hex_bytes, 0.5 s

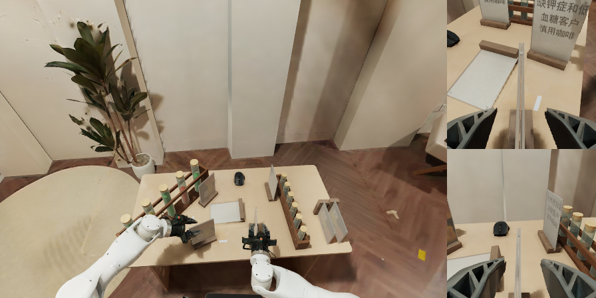R 140 1023 518, 7 27 96, 100 0 -7, 40. L -152 1064 531, 72 61 32, 40 0 -92, 43. Camera 1243, -1 71 71, 100 2 0

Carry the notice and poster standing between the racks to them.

6BF7FD9D87FE80680B8827FA8047FF8008008007C7
